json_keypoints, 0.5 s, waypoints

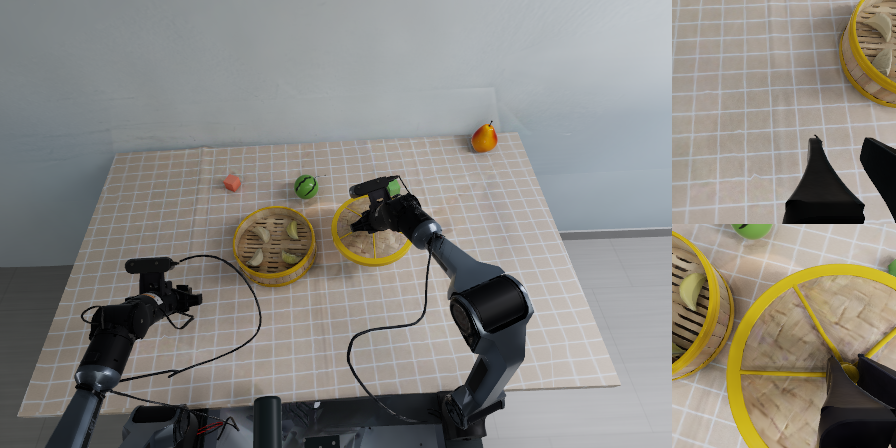R 425 -150 135, 47 15 -87, 32 -95 1, 17. L 248 292 167, 56 -2 -83, -2 -100 0, 34. Camera -89 -42 933, 54 -2 -84, -6 -100 -2
{"right": {"points": [368.7, -168.3, 239.5, 419.3, -132.4, 135.0, 431.1, -168.0, 135.3]}, "left": {"points": [180.6, 293.9, 266.5, 247.0, 265.0, 167.1, 248.3, 318.7, 166.9]}}

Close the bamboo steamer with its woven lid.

{"right": {"points": [377.7, 18.5, 267.9, 419.3, 65.1, 165.0, 431.9, 49.6, 165.0]}, "left": {"points": [180.6, 293.9, 266.6, 247.0, 264.5, 167.2, 248.3, 319.0, 167.0]}}
